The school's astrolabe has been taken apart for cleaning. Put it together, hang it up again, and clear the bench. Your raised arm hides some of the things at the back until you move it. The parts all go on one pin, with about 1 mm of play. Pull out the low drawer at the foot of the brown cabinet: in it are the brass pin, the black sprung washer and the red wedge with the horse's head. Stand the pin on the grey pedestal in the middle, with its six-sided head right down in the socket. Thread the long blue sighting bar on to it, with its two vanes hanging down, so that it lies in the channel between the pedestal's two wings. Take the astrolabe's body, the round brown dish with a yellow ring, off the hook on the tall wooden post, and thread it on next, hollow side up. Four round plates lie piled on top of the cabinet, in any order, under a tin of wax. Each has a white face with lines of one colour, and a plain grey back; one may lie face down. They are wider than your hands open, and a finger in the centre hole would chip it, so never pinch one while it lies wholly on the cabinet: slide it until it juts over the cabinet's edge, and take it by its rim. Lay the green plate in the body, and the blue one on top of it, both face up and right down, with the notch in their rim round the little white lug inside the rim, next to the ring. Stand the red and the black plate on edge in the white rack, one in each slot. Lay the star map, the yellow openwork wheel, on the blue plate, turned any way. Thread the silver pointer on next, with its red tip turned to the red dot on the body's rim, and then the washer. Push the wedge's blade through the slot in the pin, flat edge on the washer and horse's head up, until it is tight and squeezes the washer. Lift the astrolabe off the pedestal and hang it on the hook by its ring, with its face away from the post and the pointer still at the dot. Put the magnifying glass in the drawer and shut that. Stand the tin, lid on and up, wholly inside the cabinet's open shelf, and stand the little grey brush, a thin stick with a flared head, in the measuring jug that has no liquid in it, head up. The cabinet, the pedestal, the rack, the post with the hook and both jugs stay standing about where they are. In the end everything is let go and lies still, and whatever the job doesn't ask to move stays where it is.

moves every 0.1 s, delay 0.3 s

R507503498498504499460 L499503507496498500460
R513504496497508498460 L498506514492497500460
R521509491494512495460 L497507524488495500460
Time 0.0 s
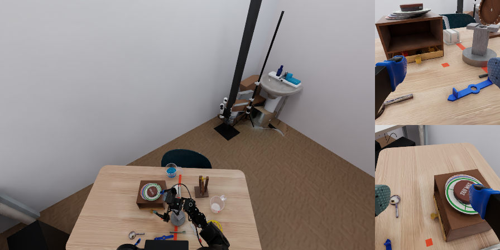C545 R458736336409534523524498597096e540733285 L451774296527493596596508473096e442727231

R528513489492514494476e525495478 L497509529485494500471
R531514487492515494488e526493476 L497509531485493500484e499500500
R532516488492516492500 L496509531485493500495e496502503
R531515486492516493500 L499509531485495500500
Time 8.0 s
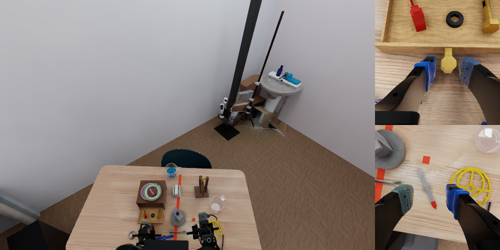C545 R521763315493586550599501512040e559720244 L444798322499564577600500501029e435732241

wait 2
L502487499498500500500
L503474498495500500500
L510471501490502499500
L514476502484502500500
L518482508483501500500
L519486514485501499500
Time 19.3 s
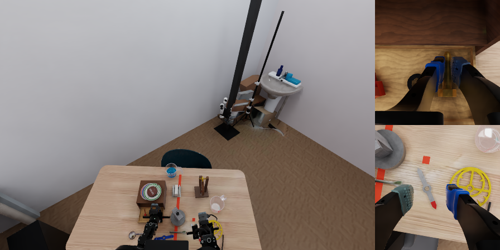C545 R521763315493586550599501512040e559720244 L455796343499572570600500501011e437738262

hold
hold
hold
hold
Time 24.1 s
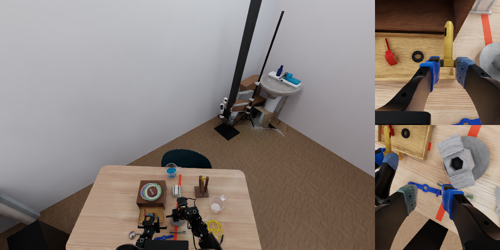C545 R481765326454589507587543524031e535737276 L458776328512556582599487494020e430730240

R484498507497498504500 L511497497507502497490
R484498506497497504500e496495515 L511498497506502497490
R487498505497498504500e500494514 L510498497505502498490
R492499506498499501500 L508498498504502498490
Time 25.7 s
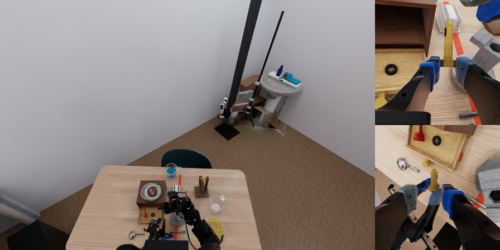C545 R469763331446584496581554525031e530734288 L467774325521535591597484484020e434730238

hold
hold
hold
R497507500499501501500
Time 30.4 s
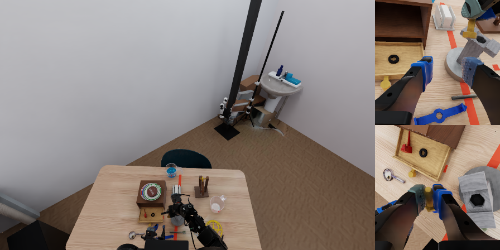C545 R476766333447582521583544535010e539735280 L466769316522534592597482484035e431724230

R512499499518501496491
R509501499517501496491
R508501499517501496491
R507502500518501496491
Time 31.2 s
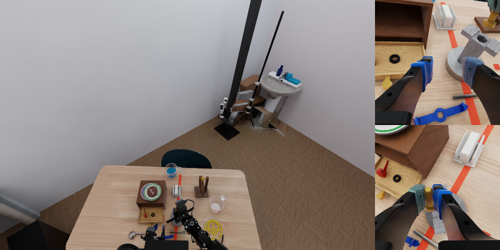C545 R484762337456564563587515546010e547734268 L466769315522534592597482484035e431724230

R503513497503500498491
R502511499
R501509499
R500508499
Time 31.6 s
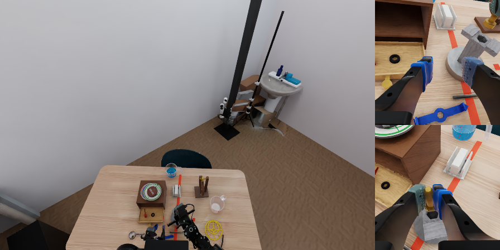C545 R485763337458553574588504547010e548733265 L466769315522534592597482484035e431724230

R500508499501500499491
R499507499
R498504499
R498501499
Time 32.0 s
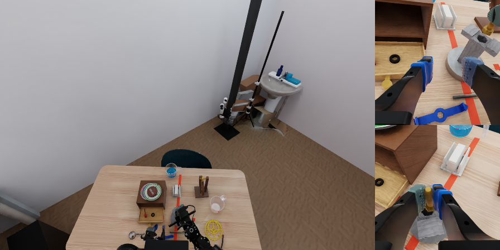C545 R487766338460553575589502546010e548733264 L466769315522534592597482484035e431724230

hold
R498499499
R498499500
hold
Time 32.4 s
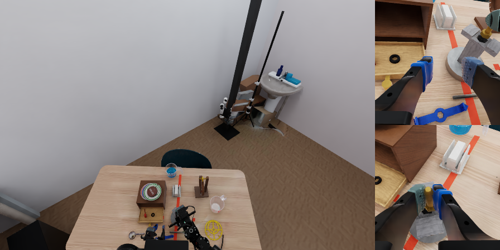C545 R487768337460553575589502546010e547734264 L466769315522534592597482484035e431724230

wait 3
R499501498
R497502496501499500491
R497503496
R499502498
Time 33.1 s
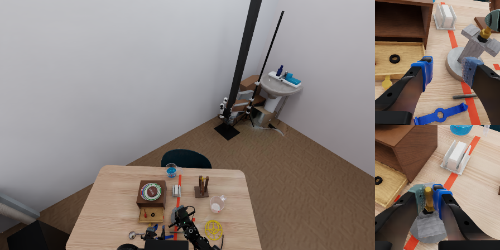C545 R487768337460553575589501546010e547734264 L466769316522534592597482484035e431724230

hold
hold
hold
hold
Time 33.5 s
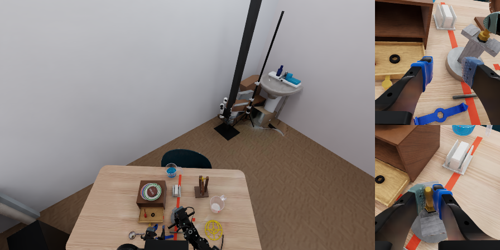C545 R486768336459552575588501547010e547734264 L466769316522534592597482484035e431724230

R500500500
R500501500
R500503500
R500503500
R500504500
R499504500
R499504499
R500503499
R500503499
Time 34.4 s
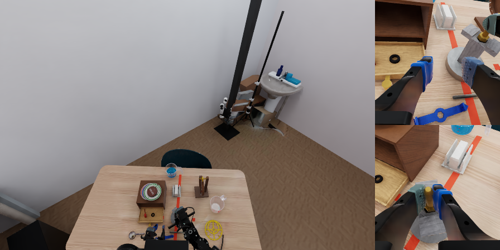C545 R486769336459552575588501547010e547734264 L466769316522534592597482484035e431724230

R500503499
R500503499
hold
hold
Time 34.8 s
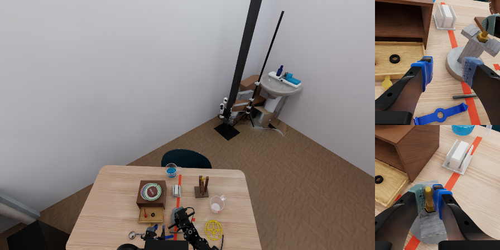C545 R486769337459551576588501547010e546734263 L466769316522534592597482484035e431724230

hold
R500499500
R500497500
R500495500
R499492501
R499494500
R499494500501500501491
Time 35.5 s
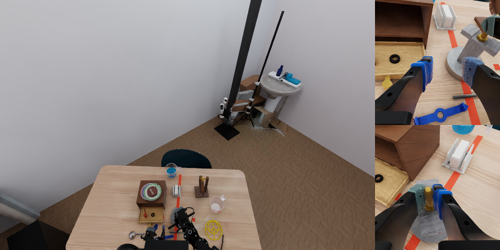C545 R486770336459553575588501547010e546734263 L466769316522534592597482484035e431724230

R500495500
R500495501
R500496501
R500496501
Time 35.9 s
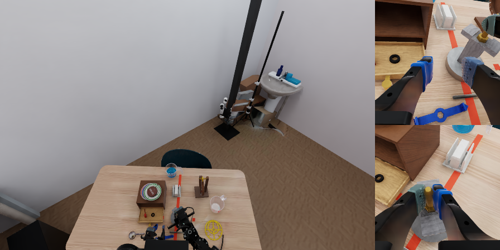C545 R485769336460553575588501547010e546734264 L466769316522534592597482484035e431724230

R500496501
R500497501
R500498501
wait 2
R501500500
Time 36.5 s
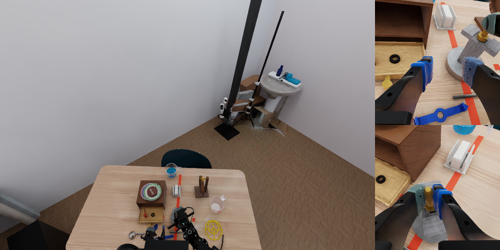C545 R485768336459553575588502547010e546734263 L466769316522534592597482484035e431724230

R503500500
R503500501
hold
R500502500
R500503500
R500505500
R500506500
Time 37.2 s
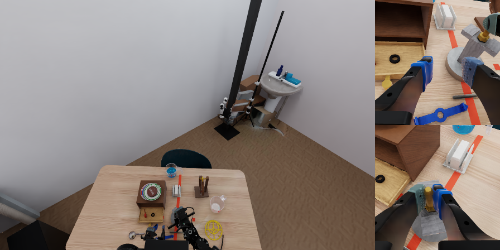C545 R486768336459553575588502547010e547734263 L466769316522534592597482484035e431724230

R500505500
R500503500
R501502500
R500502500
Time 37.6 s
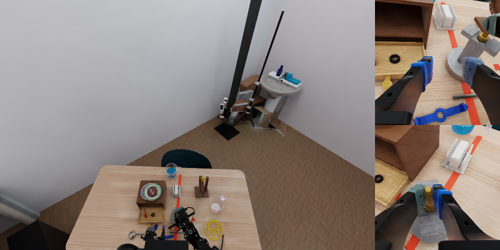C545 R486769336459552575588501547010e547734263 L466769316522534592597482484035e431724230

R500502499
hold
R500504500
R499505500
R500505499
R500504499
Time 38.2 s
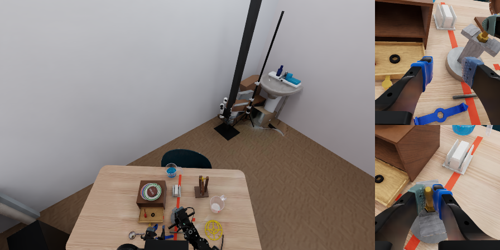C545 R486769336458551575588501548010e547734263 L466769316522534592597482484035e431724230

R500501499499501500519
R500501499500501500519
R500500499500500500515
hold
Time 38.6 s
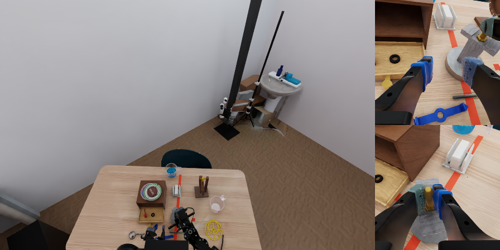C545 R486771336459552575588501547012e546734263 L466769316522534592597482484035e431724230

hold
hold
hold
hold
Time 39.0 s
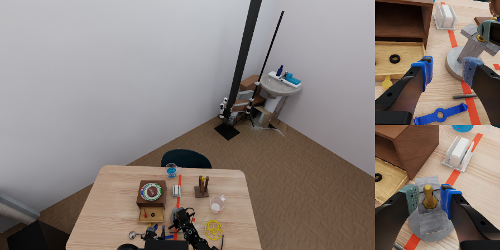C545 R486771336460552575588502547027e547734263 L466769316522534592597482484035e430723230

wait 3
R504491492 L491498497
R508482483 L481497493
R508485479498496497511 L471496489
R506494479496492493510 L467496486
R504497483497492492506 L469496487
R501500486497491492500 L469496486
R498504488496490492500 L467496486
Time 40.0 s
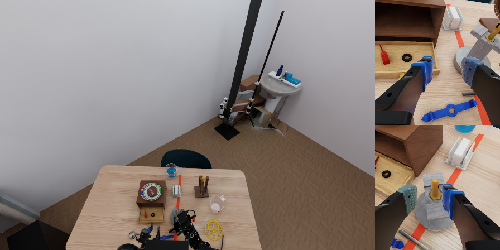C545 R487766330458554573587501549034e550732261 L457768313521533592597482484035e426720229

R498504492497490492500 L468497486
R496504492496488491500 L472498487
R495506490495487489500 L473498487
R493506490496486488500 L483499492
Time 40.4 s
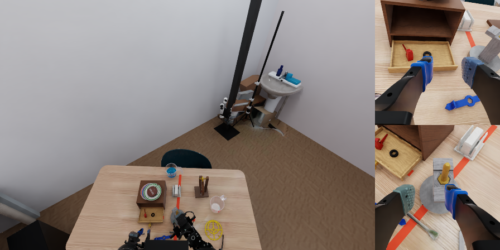C545 R487767324456563564580496560037e554729262 L445766309521532592597482484035e420713227

R491505490496485489500 L494501496
R488504491495485490500 L501501498
R486504492495485490500
R483505493495484491500
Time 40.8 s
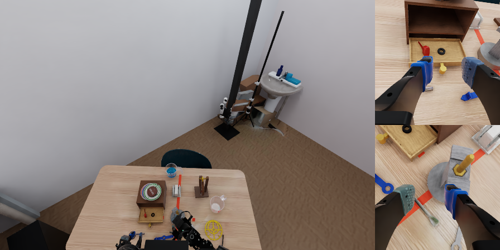C545 R485771319456575549566490574037e554729266 L436765305521533592597484484035e416707226

R481505493495484492500
R482507493495484492500
R482508493495484492500
R484510494494485491500
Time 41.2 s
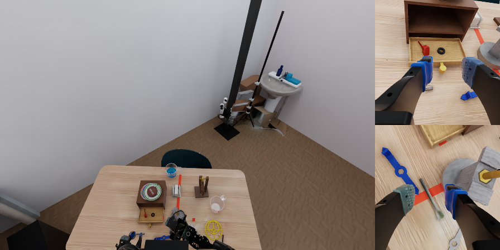C545 R480774314459585533546488588037e551730272 L436765305521534592597483484035e416707226

R485511495495485491500
R486513496495484491500
R487515495495484491500
R488515497496486492500e475506509
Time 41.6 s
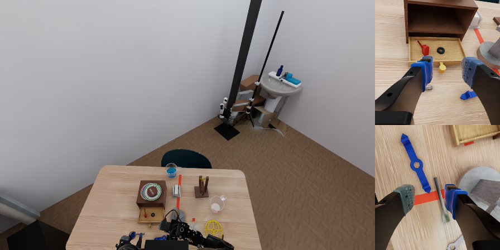C545 R475779309466592516524492597037e544733279 L436765305521534592597483484035e416707226

R489513498498489493500e477506505
R490510499498492495500
R492507498498494496500
R494506500499495497500
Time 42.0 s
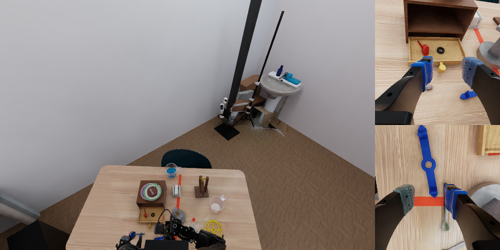C545 R472786307476597504503497600037e537734284 L436765305521534592597483484035e416707226

R494505500499495498500
R495506500499495497500
R495506500500496497500
R494505500500496498500
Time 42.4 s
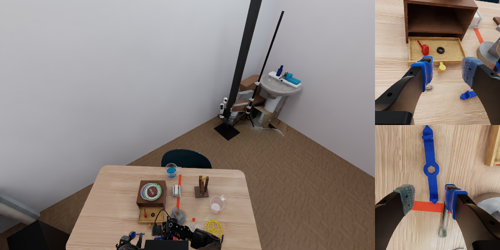C545 R470790306482598499494500600037e531735285 L436765305521534592597483484035e416707226

R496504500500497498500
R497501501
R498499501
hold
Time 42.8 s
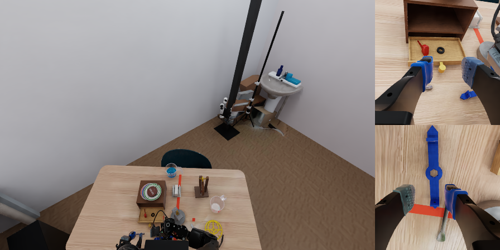C545 R469792305486599497489501599037e528735287 L436765305521534592597483484035e416707226

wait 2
R497508501
R496515502501499501500
R498512500
R499510499
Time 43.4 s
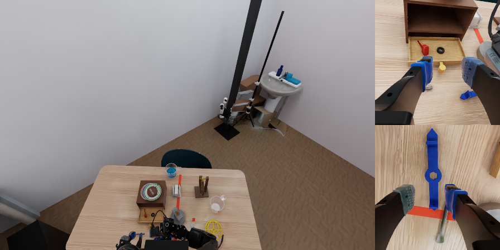C545 R468793306486599498488500599037e527735287 L436765305521534592597483484035e416707226

R498510500
R499511499
R499506499
R499505499
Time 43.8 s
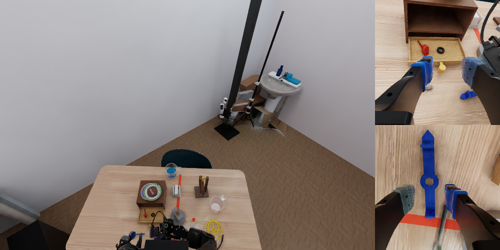C545 R467797306485599499488499599037e526735287 L436765305521534592597483484035e416707226

R499507499e495503494
R500508499e494504493
R499508497
R499506497
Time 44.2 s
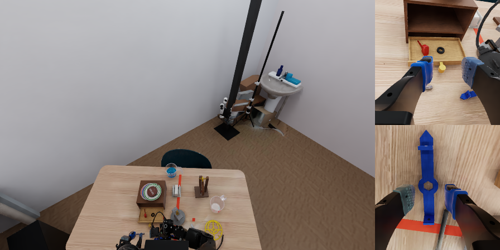C545 R467800307486599500487498599037e524736287 L436765305521534592597483484035e416707226

R499503498
R501503498
R502503498499500499463
R503503498499500499463
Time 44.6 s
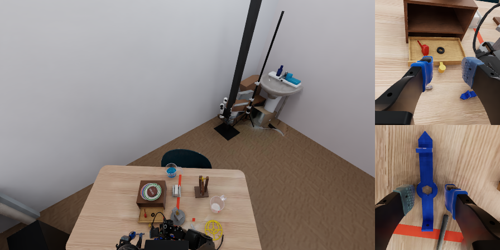C545 R466802306485599499487499599037e523736286 L436765305521534592597483484035e416707226

R503503500500501499476
R503502500500501499477
R502502499500500499477
R501501499
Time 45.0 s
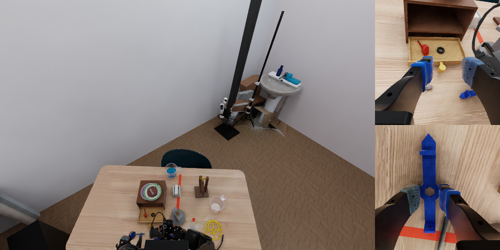C545 R465802306484599498487500599024e523736286 L436765305521534592597483484035e416707226

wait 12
R501486499500500501490 L505500502496500498500
R502471500501501502490 L510500502492501495500
R503468505505501510490 L517499504489502492500
R506473509508501516490 L520500505486503491500
R516481509509502516490 L523498506486503489500
R518484509509503515490 L522497507486503490500
R521484507510504515490 L523497507486503490500
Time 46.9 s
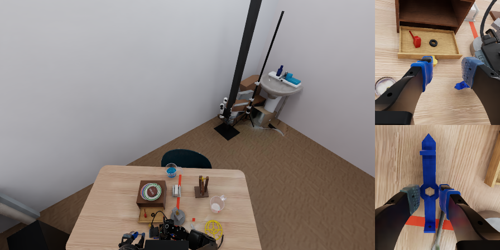C545 R466792307474597504488493599024e530736284 L442766305527546585595470486035e415707227

R522483506510504515490 L523497508486503490500
R525483503510504514490 L523497509486503489500
R525484502510504513490 L523496510487503489500
R524485498510505513490 L523496510487503490500
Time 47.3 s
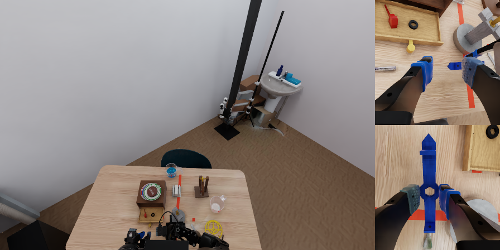C545 R471785311453586519496477597024e544733279 L451767306537559571588454492035e413708230

R522486496510505513490 L523496510487503490500
R519488494509505513490 L523495510488503489500
R517490494510505513490 L523495511488503489500
R515492496511505512490 L522496511487503490500
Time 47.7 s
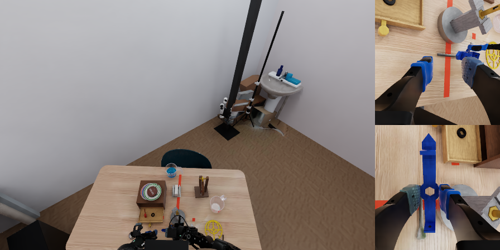C545 R479779312439571535509463592024e555727272 L460767307549567556580440502035e412713235

R515495497511505512490 L522496511487503490500e517527516
R515497500512505511490 L523496511487502489500e522529515
R515498501513505509490 L523495513487500488500
R514499504513506508490 L523495512487501488500
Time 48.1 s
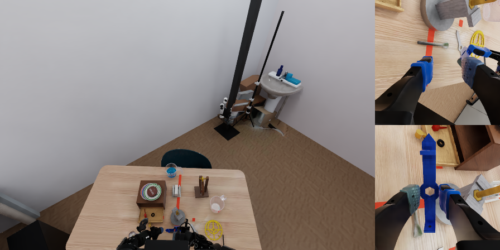C545 R483774311430550550524451584024e560723266 L469766308561570537571431511035e414720242

R514500506514506508490 L524496511486503489500e522523522
R512501508514506506490 L522496510487503490500e526522520
R508501508512506505490 L521494512490500490500
R504500507510505505490 L516496510492500492500
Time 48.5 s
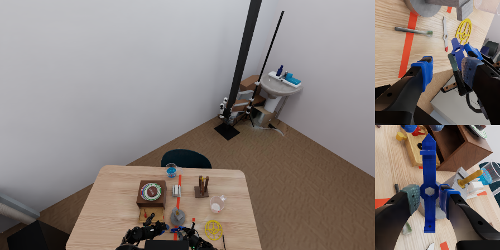C545 R491773313429531564536439570024e560723262 L477766310572566520561425526035e420728248

R503500508510505504490e486513490 L513497507493501494500
R503500509510505504490e484513489 L510497505495501495500e520509508
R503501509509506504490 L509497505496501495500e523509505
R500501506506505503490 L508497505496499496500
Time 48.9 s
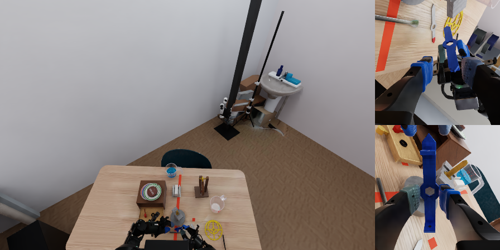C545 R494774315432518571542431559024e558726260 L482766313578561512554424535035e427734253

R500499508507504503490 L506497504
R502498509508504503490 L502498503
R502499510507505503490e481511491 L500499502e510503500
R500497509504503503490e485508491 L500499502e510503500
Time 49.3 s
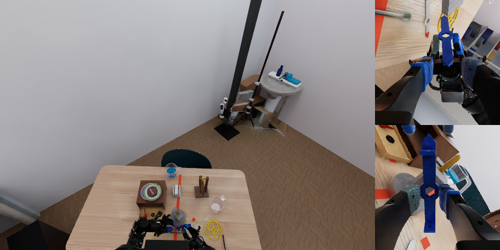C545 R495775317435507576548426547024e552730257 L486765313582557507550423539035e432736255

R499498505501503503490 L502498503
R498498501 L501498501
R499497503
R499496503
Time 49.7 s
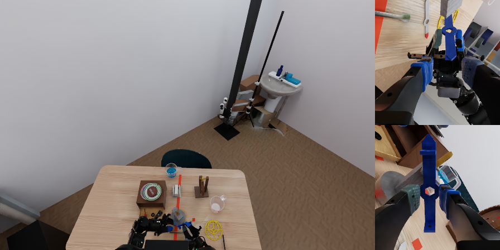C545 R497775319438501579550423540024e548733256 L486765314581558507551423540035e434737255

R499496503
R499497503
R500498502
R500498501
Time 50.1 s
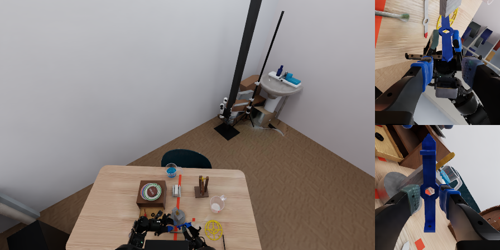C545 R497775319438501579551424540024e547733255 L486765314582557507550423540035e434737255

hold
hold
hold
hold
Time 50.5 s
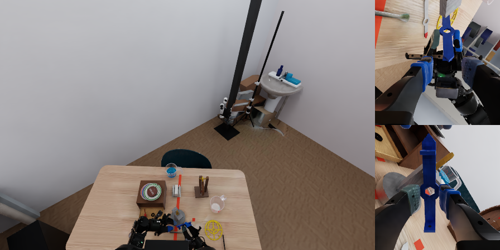C545 R496775319439500579551424540024e547733255 L486765314582557507550423540035e435737255

L507504503
L513508505
L515508504
L512505503
L509505502
L508505502
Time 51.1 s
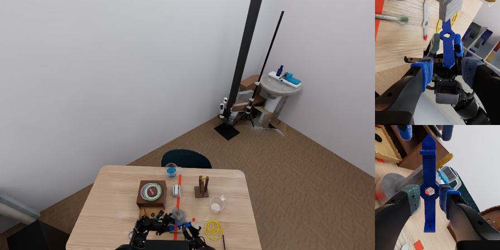C545 R496774319439500579551424540024e547733255 L489767315582557507550423540035e437738257

L508505501
L508504501
L508504500
L507504501
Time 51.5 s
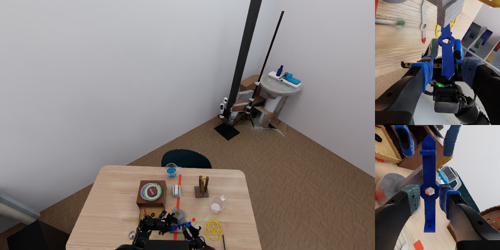C545 R496774319439500579551424540024e547733255 L492769316582557507550423540035e439738258

L505503500
L503502500500501500465
L501501500500501500465
L501500500500501500479
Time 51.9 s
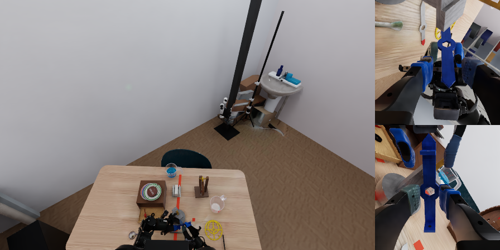C545 R496774319439500579551424540024e547733255 L494770316582557507550423540035e440738258

L500500500500500500487
L500500500500500500487
L500500500500500500487
hold
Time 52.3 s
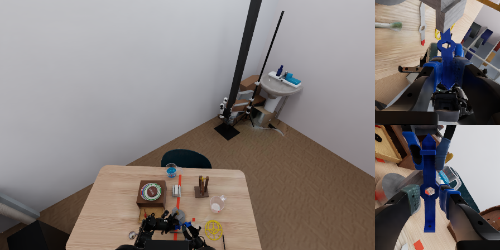C545 R496774319439500579551424540024e547733255 L494770316582557506550423540013e440738259

hold
hold
hold
R500500500500500500517
R499500500500500500517
R500500500500500500515
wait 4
